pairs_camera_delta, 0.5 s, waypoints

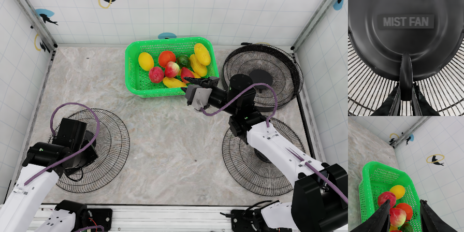R 39 -101 718, -82 -42 38, 26 -87 -42, 30. L -291 140 761, -6 19 98, 83 -54 15, 12. Camera 857, 0 -42 -91

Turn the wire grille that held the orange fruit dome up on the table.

R: position x=+124 y=+18 z=+75 rotation rx=-28.2 ry=+33.4 rz=+16.5 grip=-1 | L: position x=-17 y=+12 z=+9 rotation rx=-2.0 ry=-6.9 rz=-1.6 grip=-12
